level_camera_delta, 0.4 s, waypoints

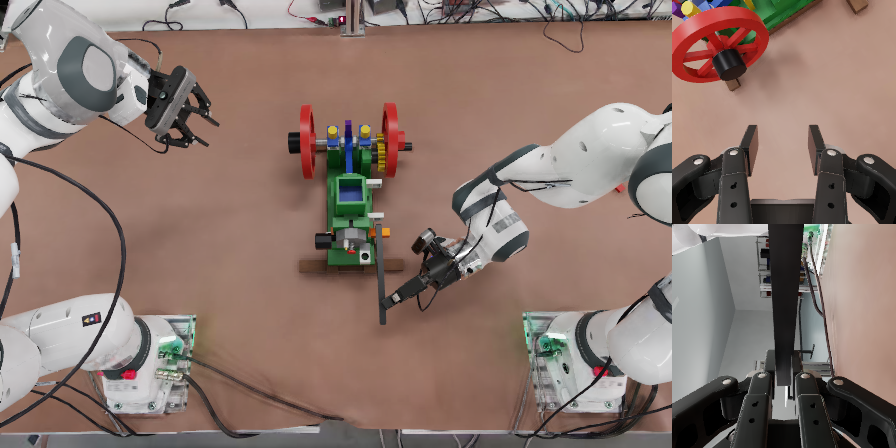R 91 915 128, -86 0 -51, -2 100 3, 14. L -295 742 467, 42 91 0, -46 21 -86, 43. Camera 1042, -3 94 33, 100 3 0

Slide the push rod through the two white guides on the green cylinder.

R499497513497500500486 L500500500500500500499
